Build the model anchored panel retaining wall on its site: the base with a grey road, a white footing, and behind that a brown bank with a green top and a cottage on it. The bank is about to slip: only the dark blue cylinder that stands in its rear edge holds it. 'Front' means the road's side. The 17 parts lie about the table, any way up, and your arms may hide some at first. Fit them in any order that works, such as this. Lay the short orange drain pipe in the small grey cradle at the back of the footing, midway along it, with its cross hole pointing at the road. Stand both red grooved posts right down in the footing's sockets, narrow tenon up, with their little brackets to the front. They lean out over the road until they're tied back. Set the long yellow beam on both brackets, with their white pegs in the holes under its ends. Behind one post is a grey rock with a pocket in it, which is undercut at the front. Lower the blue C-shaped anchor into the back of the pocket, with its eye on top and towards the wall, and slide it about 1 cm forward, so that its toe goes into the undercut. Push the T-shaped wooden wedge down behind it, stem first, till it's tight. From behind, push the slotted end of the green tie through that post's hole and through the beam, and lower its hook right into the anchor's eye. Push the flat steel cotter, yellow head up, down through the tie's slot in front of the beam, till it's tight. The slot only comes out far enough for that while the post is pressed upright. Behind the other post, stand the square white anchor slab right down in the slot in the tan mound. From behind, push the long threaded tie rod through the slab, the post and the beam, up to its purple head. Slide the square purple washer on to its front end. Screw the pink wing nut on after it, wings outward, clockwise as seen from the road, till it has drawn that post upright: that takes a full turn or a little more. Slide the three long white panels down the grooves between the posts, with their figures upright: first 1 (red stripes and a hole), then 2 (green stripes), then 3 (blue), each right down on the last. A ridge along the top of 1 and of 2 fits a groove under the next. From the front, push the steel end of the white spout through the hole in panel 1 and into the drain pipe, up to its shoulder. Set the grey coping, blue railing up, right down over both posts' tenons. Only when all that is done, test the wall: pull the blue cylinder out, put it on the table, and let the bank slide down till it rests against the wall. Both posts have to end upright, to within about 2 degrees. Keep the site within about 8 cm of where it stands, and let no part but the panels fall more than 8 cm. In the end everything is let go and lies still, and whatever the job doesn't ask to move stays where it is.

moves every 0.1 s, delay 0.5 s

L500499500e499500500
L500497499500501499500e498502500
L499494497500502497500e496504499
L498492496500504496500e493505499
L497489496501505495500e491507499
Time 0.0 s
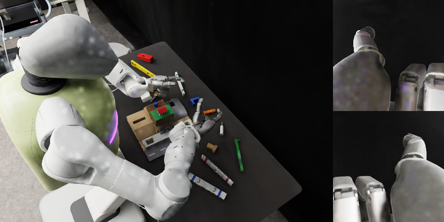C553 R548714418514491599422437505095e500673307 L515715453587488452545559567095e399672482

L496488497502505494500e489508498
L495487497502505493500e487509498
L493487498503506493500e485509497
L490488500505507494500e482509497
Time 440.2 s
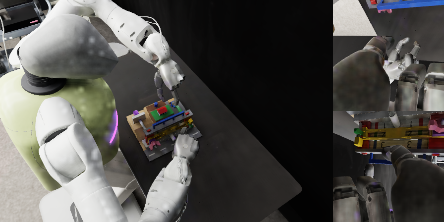C553 R517717380511572568448563442026e479658268 L504688406497597477588492454031e423615471

L490542543489474504500e471534532
L479556554487465506500e457542536
L468560555488462508500e450542531
L464553546490467509500e453535522
L473535529494479507500e469522512
L489514511498492503500e487508504
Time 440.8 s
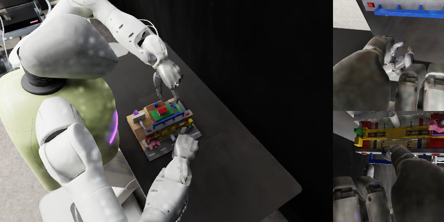C553 R517717380511572568448563442026e479658268 L503695413500596471594491469031e418620476

L498502502
hold
hold
hold
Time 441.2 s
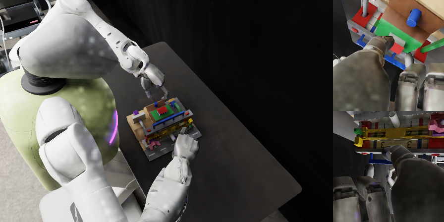C553 R517717380511572568448563442026e479658268 L491717433507590458598500517031e401635488

L500504499
L500507499
L500507499
L500506499
L500506499
L500505500
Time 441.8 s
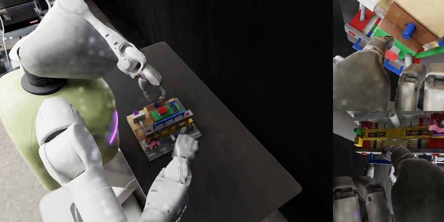C553 R517717380511572568448563442026e479658268 L489719435508590457598502522031e399637488

L500504500
L500504499
L500505499500500499500
L500505499
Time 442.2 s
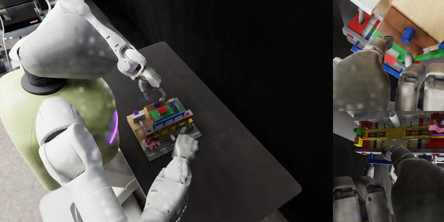C553 R517717380511572568448563442026e479658268 L489722435508590457598502521031e400638488

L500504500
L500504500
L500503500
L500502500500500500492
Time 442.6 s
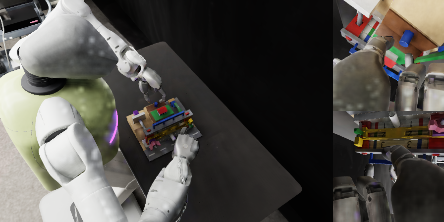C553 R517717380511572568448563442026e479658268 L489723434508590457598502522031e401639488

L500503499500500500492
L500504499
L500503500
L500503500
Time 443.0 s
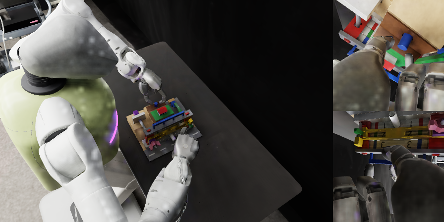C553 R517717380511572568448563442026e479658268 L489725434508590457598501522031e401639488

L500504500
L500504499
L500502499500500499475
L500501500500500499475
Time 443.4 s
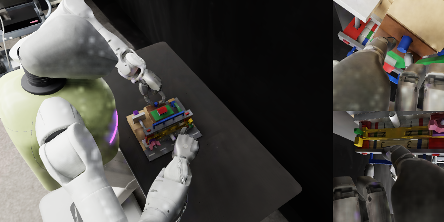C553 R517717380511572568448563442026e479658268 L489726434508590457598501522026e402640488

L500501501500500500490
L500501500500500500490
L500500500500500500490
hold
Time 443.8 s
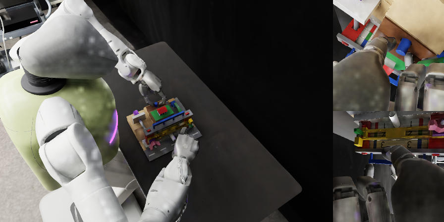C553 R517717380511572568448563442026e479658268 L489727434509590457598501522020e402640488

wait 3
L500496501
L500491500
L500488500
L500488501
L500488501
L500488501
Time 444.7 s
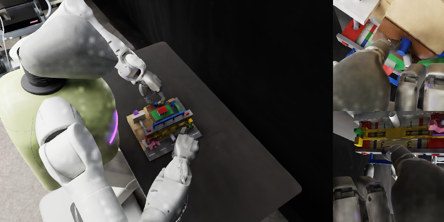C553 R517717380511572568448563442027e479658268 L489727434509590457598500521013e402640488

L500483501
L500477501
L501470500
L501466500
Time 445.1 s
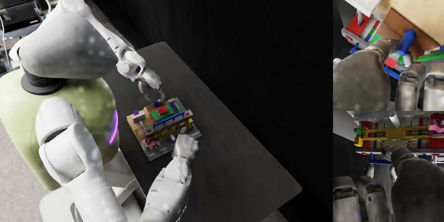C553 R517717380511572568448563442027e479658268 L489722434509590457598500521013e400638488

L500464500
L500464501
L501480501
L501495500
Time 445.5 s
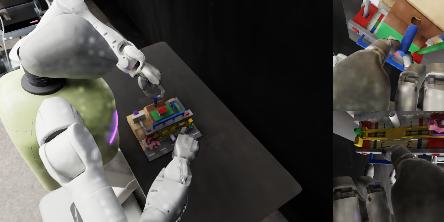C553 R517717380511572568448563442027e479658268 L489714434509590457598501521013e397635489

hold
hold
hold
hold
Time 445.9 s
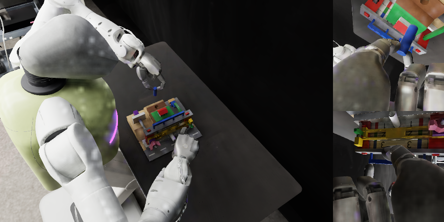C553 R517717380511572568448563442027e479658268 L489700434509590457598500522013e392631489

hold
L502508507498498500490e500504501
L507527524495493499490e499515502
L507552545494488498490e498528503
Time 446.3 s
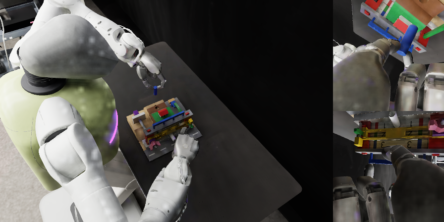C553 R517717380511572568448563442027e479658268 L489699434509590457598500522013e392630489

L496572559495485498490e495534503
L482579562498486499490e492534502
L473571553501490500490e491529500
L476547532501494501490e493519500
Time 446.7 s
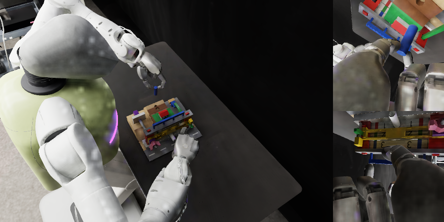C553 R517717380511572568448563442027e479658268 L490703437511589456597501525013e391632489

L489518512e497507500
L499503502
hold
hold
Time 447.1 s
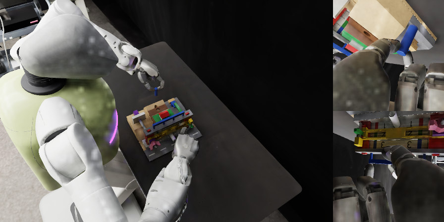C553 R517717380511572568448563442027e479658268 L487731461522586455590500543013e390644490

hold
hold
hold
hold
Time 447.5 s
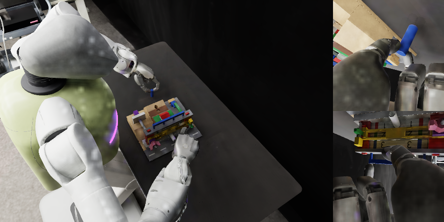C553 R517717379511572568448563442027e479658268 L483740466523587456589500546013e388648490

hold
L500501500
L500503500501500500490
L500504499
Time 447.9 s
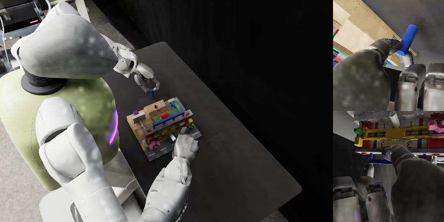C553 R517717379511572568448563442027e479658268 L483740466523587456589500546013e388649490

L499504500
L499502500501500500490
L500502500
L500503500502500500490
L500504500
L500504499
L500503500
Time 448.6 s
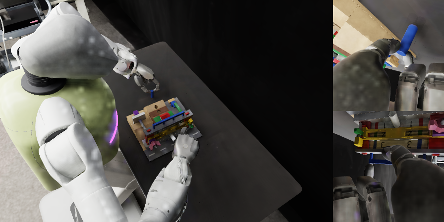C553 R517717379511572568448563442027e479658268 L483741466523587457589500546013e389649490

L500502500
L500502500
L500502500
L500502500
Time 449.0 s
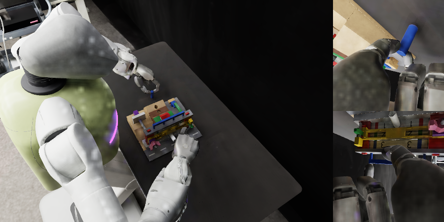C553 R517717379511572568448563442027e479658268 L483742466523588458589499546013e389649490

hold
hold
hold
hold
